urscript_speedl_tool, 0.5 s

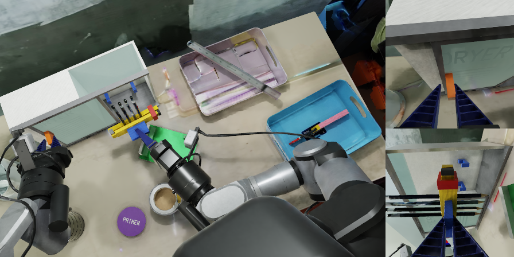R -145 835 205, -65 12 75, 6 99 -11, 12. L -378 821 178, -27 57 77, 94 0 33, 25. Camera 982, 0 97 25, 100 0 0

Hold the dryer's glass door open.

speedl(in_tool([0.003, 0.017, 0.031, -0.05, 0.08, 0.02]), a=5) # right
rq_move(255) # right
speedl(in_tool([-0.003, -0.053, -0.005, 0.00, 0.00, 0.00]), a=5) # left
rq_move(195) # left
